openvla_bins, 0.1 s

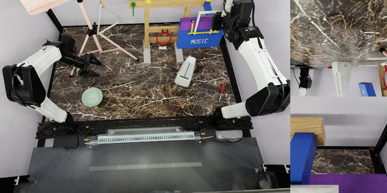R 342 -381 748, -2 -67 74, 100 -3 1, 25. L -258 -148 874, 74 24 63, -2 -93 38, 70. Camera 878, -1 -38 -92

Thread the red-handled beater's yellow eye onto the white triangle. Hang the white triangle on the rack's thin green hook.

128 131 124 129 127 129 69 128 128 128 128 128 128 187
